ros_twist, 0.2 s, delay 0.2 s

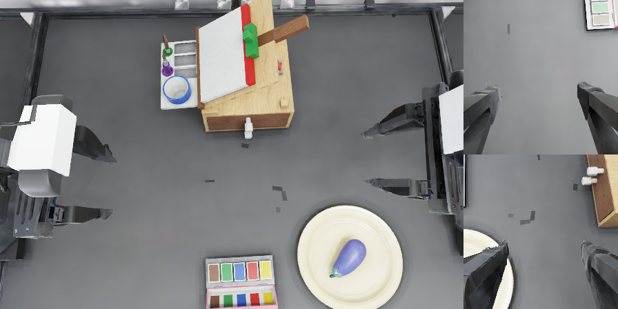R 29 -173 204, 12 72 -69, 99 -7 10, 58. L -5 177 207, -1 -57 -82, -100 1 0, 62. Camera -116 8 679, 30 1 -95, -1 -100 -1

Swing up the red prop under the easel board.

right_twist: {linear: {x: -0.027, y: -0.012, z: 0.003}, angular: {x: -0.17, y: 0.12, z: 0.05}}
right_gripper: {position: 0.060}
left_twist: {linear: {x: 0.000, y: 0.000, z: 0.000}, angular: {x: 0.00, y: 0.00, z: 0.00}}
left_gripper: {position: 0.063}
